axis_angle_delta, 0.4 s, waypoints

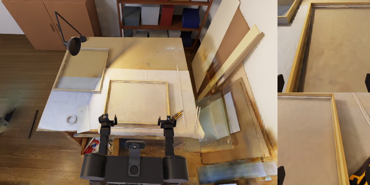R 438 -240 98, 93 -1 -38, -1 -100 2, 99. L 442 234 102, 93 0 -36, 0 -100 0, 99. Camera -96 -19 1330, 53 1 -85, 3 -100 1

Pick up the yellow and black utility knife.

right position: -0.3 -0.8 -0.2; rotation: 0.04 0.58 -0.82 8.5; gripper: 5.5
